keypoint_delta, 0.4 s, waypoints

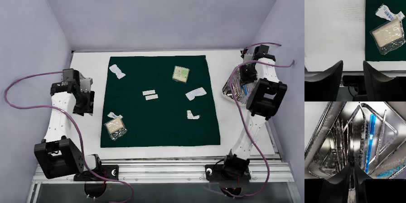R 504 910 636, -1 94 34, 100 0 2, 8. L -306 811 401, 0 96 28, 100 0 1, 38. Camera 963, 0 87 49, 100 0 0

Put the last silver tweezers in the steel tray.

R503497503509496510493496509 L500500500505500500496500500
